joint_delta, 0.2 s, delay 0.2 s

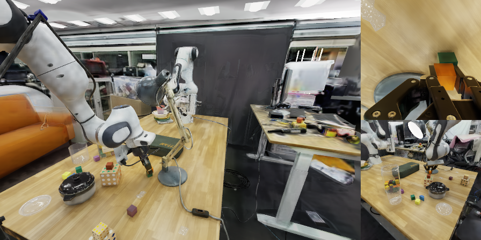R joints 12 46 -14 -111 7 171 26, 657 -56 43, 23 -15 -96, 52 86 -1, 26. Camera 200 -494 515, 82 47 -32, 50 -86 2

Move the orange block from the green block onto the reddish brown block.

R559409463421500479528474
